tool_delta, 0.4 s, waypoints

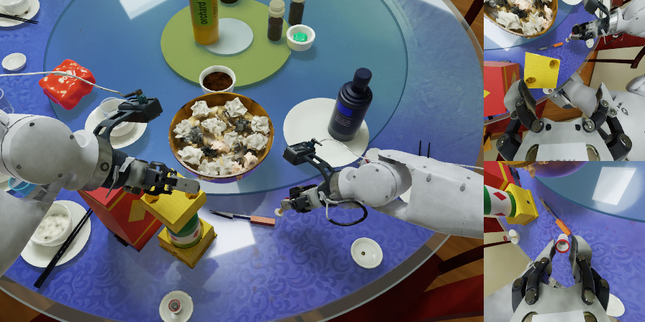R 106 796 373, -62 77 19, 72 45 53, 25. L -116 568 303, 57 79 23, 80 -47 -38, 119. Camera 900, 0 85 52, 100 0 0

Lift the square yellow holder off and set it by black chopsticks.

R462528468495493480475 L496490502517493513501
